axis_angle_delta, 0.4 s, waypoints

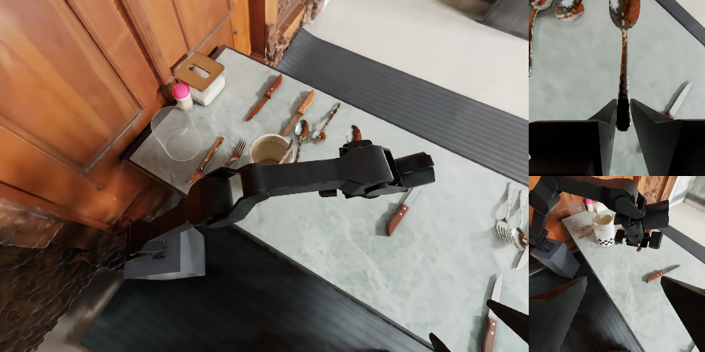R 153 -158 337, 44 63 -64, 82 -58 -1, 86. L 388 4 98, 44 -1 -90, 49 -84 25, 12. Camera 68 81 710, 32 19 -93, 51 -86 0

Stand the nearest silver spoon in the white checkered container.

right rotation: -0.39 0.91 -0.15 0.1
left position: -1.2 4.5 8.6; rotation: -0.72 0.04 0.69 26.5; gripper: 0.0
